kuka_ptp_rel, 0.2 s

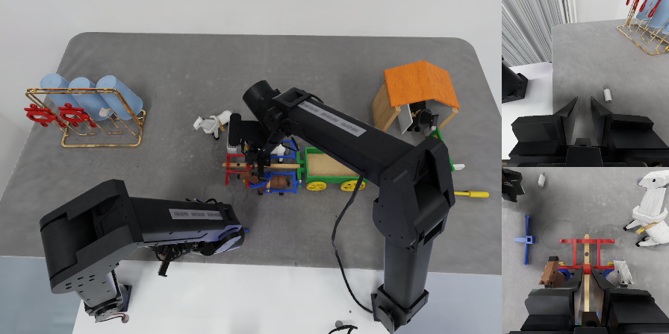R joints 39 117 94 -52 -17 -50, 326 9 77, -1 37 -93, 100 1 -1, 12. L joints -61 109 51 -75 -33 -152, 146 225 30, 19 77 -60, 97 -24 1, 22. Camera 3 -16 717, 43 3 -90, 3 -100 -2

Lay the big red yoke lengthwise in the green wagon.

R: PTP_REL {A1 0.85, A2 1.06, A3 1.78, A4 -0.37, A5 0.08, A6 0.94}
R: GRIP(0.0)
L: GRIP(21.2)
